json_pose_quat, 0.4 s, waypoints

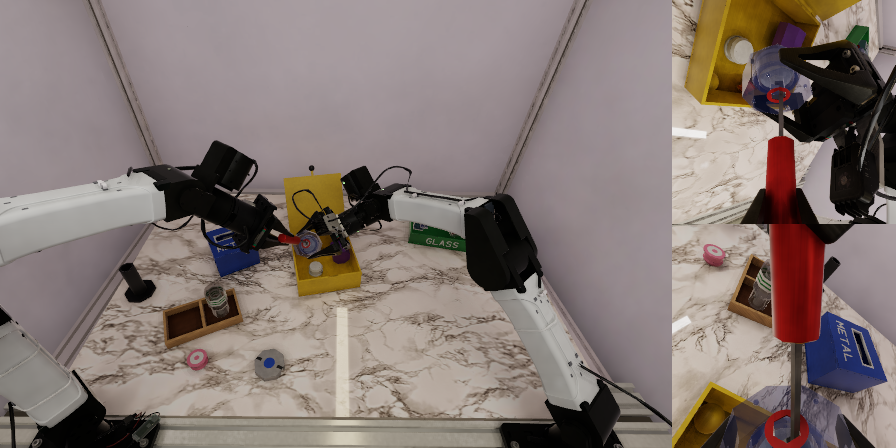R 373 63 124, -25 87 -42, 74 45 50, 61. L 311 98 202, 29 -65 -70, 50 -53 69, 18. Camera -163 4 643, 76 -1 -65, 0 -100 2
{"right": {"position": [0.373, 0.063, 0.124], "rotation": [0.319, -0.295, -0.789, -0.435], "gripper": 0.061}, "left": {"position": [0.311, 0.098, 0.202], "rotation": [0.384, 0.873, 0.299, 0.033], "gripper": 0.018}}

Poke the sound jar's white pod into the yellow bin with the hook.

{"right": {"position": [0.372, 0.062, 0.125], "rotation": [0.318, -0.294, -0.789, -0.435], "gripper": 0.020}, "left": {"gripper": 0.000}}
